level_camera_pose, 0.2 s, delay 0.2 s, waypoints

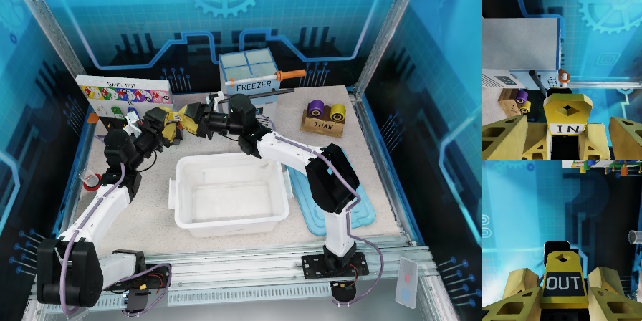R -167 645 549, -99 0 16, 0 100 0, 29. L -203 643 545, 53 0 85, 0 -100 0, 59. Camera 945, 0 85 53, 100 0 0
R458661387401500516500600500029 L449661386553500585500400500059

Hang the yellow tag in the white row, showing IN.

R458661388401500516500600499024 L449661387551499586500400498060
